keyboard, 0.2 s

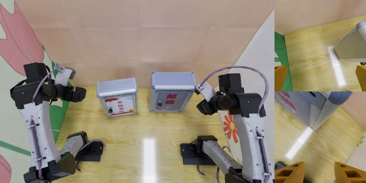R 295 625 319, -12 89 45, 79 -18 58, 37. L -304 571 369, 18 79 58, 96 0 -29, 94. Camera 873, -2 85 53, 100 2 0

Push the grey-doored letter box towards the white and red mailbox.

R> d17 r1 w11 i1 q8 l1 z12
